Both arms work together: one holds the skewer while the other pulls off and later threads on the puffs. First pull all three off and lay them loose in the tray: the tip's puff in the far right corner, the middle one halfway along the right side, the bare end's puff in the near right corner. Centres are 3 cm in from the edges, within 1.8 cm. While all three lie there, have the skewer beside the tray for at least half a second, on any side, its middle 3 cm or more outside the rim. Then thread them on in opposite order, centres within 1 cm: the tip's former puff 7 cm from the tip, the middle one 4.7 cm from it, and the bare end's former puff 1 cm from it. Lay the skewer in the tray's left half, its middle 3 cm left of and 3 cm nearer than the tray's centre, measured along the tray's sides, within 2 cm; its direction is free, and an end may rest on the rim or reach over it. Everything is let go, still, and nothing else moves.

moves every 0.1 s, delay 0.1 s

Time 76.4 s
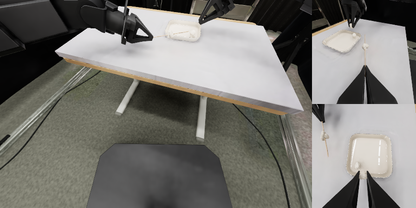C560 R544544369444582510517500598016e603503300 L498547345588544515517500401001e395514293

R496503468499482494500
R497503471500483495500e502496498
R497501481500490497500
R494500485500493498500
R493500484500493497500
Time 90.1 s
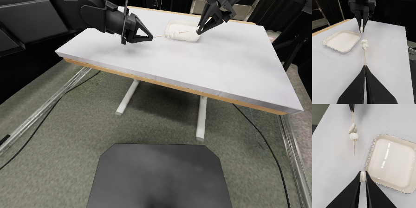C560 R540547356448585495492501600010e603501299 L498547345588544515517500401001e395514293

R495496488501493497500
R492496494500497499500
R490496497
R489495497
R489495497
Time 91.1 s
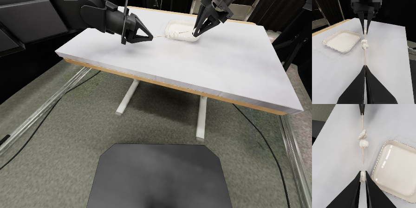C560 R535547351451587492486501599010e602499299 L498547345588544515517500401001e395514293

R494495499
R495496500
R495496500
R495496500
R496497500
R498499500
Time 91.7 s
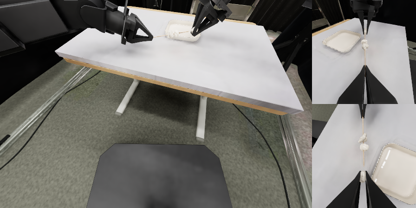C560 R534546351452587492485501599010e602499300 L498547345588544515517500401001e395514293

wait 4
R499499500
R497498499
R494498498
R490499496
R488500495
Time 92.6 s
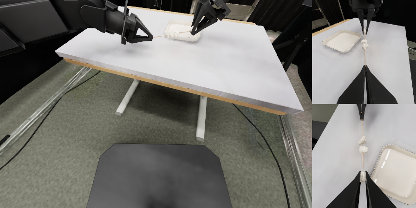C560 R532545351452587493486501599010e601498300 L498547345588544515517500401001e395514293

R489500496
R491500497
R494500498
R493500498
R492500498
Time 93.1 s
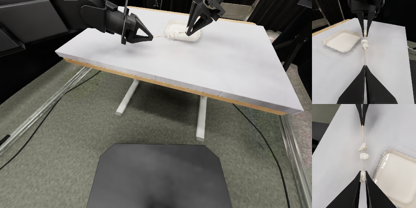C560 R529546351452587492486501599010e599498301 L498547345588544515517500401001e395514293

R490500497
R492500497
R496500498
R498500498
hold
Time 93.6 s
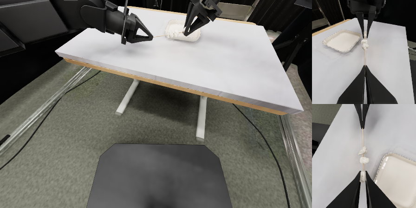C560 R526546350452587492486502599010e598498302 L498547346588544515517500402001e395514293

hold
hold
hold
hold
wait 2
R501500500500500499521
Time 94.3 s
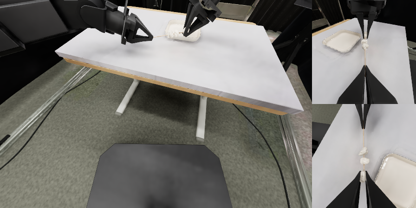C560 R526546350452588492485501599010e598498302 L498547345588544515517500401001e395514293

R501500500500500499521
R500499500500500500513
hold
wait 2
R503495501
R506491502
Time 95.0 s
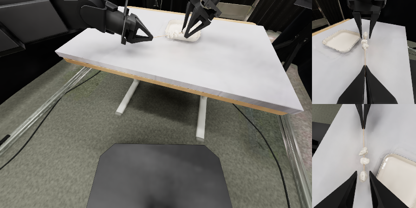C560 R526546350452588492485501599029e598497301 L498547345588544515517500401001e395514293

R515481505500502501500
R525477507501504500500
R537479512501510499500 L501500503
R543483514500514500500 L502499506
R540488512500513500500 L502499507
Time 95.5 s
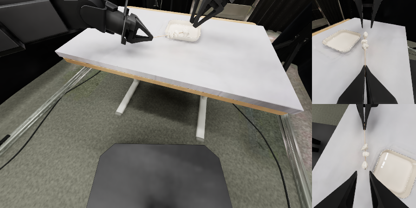C560 R533537350452587494488500599029e601493298 L498547346588544515517500401001e396514293

R535491509500512500500 L507499519499500503499
R533491508500511500500 L512498530499500505499
R524494505500508501500 L516492541500499504499
R514497504500505501500e503491494 L513492542500499504499
R507500502e498491497 L507497537500497504499
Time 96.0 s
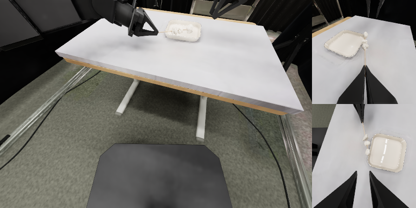C560 R546533353451587502504500600029e609490292 L503546355586549512514499401001e405512300

R507499502 L506498535500497504499
R504500502 L507497530500499504499
R504501502 L508496530500498504499
R504501502 L504496519
R504501502 L501501514
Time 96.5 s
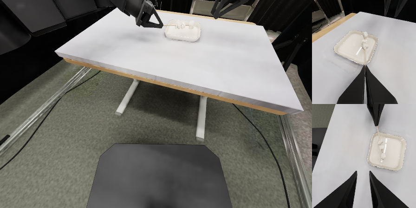C560 R547533353452588502505500600029e609488291 L507546368583555513516499401001e418510307

R503500501 L501506511
R503500501 L501507511500499502499
R502499501 L503510505
R502499501 L502510502
R502499501 L500511501
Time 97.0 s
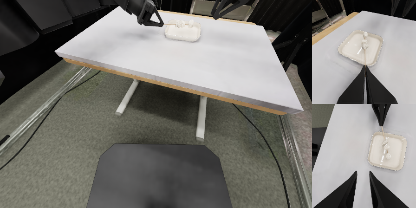C560 R547534353452588502505500600029e609488291 L508547372582555514517500401001e422510309

R502499501e497495500 L500513501
R502500501e497495500 L500515500
R502499501 L500516500
L501512499
L501509499
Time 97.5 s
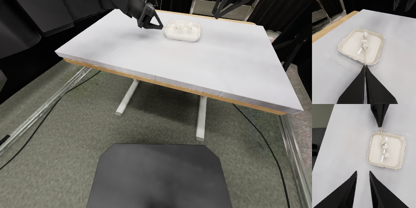C560 R548533354452588502506500600029e608487291 L507550372582555514517501401001e422511309

L501507499
L501507499
L501507499
L501506500
L501503500
hold
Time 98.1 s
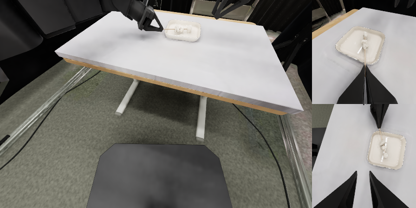C560 R548534354452588502505500600029e608487291 L508552372582556514517500401001e422512309

hold
hold
L500500500500500500519
L500500500500500500519
L500500500500500500515
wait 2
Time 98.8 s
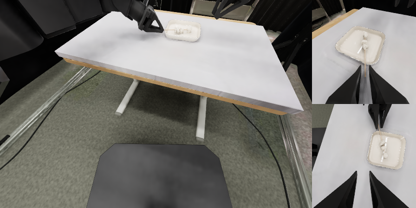C560 R548533354452588502506500600029e608487291 L508552372582556514517500401019e422511309

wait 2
L499498500
L498495500
L493487499
L489479499
L486471498
L481463500
L483467499
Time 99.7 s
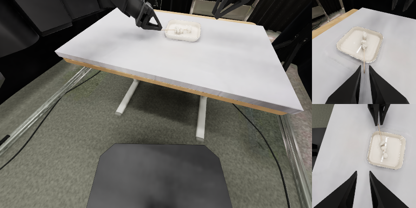C560 R548533354452588502506500600029e608487291 L505548372581557513517498401019e421510308

L489475498
L495484497
L498487498
L499488498
L499489498
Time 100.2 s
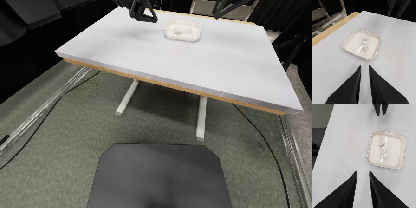C560 R548533354452588502506500600029e608487291 L501543372581557513517499401019e418507307

L498488499
L498489499
L498490500
L500495499
L501498499
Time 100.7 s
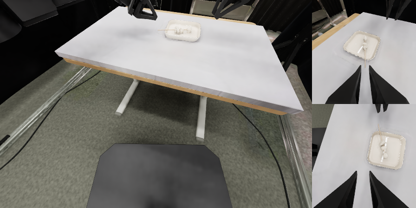C560 R548533354452588502506500600029e608487291 L501540371581556514517500401019e417506306

hold
hold
hold
hold
hold
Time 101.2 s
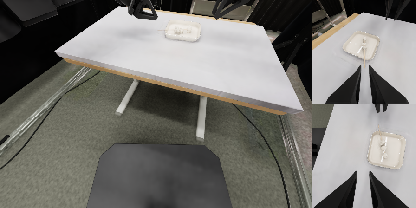C560 R548533354452588502506500600029e608487291 L501540371582556513516500401019e417506306

hold
hold
hold
hold
hold
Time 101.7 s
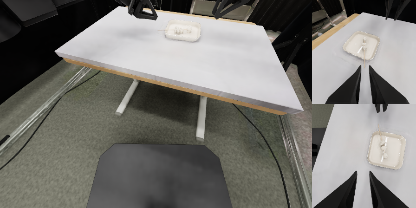C560 R548533354452588502506500600029e608487291 L501540371582556513516500401019e417506306

hold
hold
hold
hold
hold
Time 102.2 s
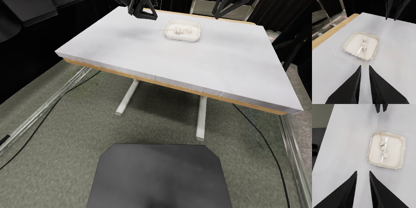C560 R548533354452588502506500600029e608487291 L501540371582556513516500401019e417506306

done
